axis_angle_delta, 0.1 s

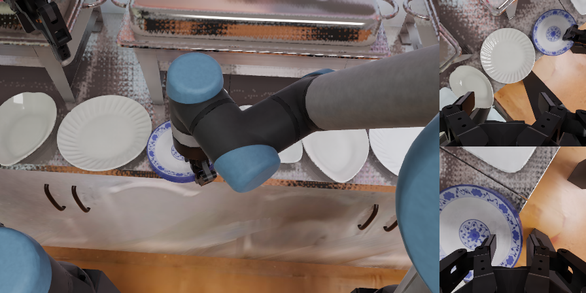R 271 78 49, 10 5 -99, -86 -50 -11, 44. L 332 304 303, 1 1 -100, -65 -76 -2, 85. Camera -118 7 714, 55 3 -83, 7 -100 1

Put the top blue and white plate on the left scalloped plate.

right position: 0.0 0.0 -0.4; rotation: 0.41 0.91 -0.08 0.1; gripper: 4.4
left position: 0.0 0.0 0.0
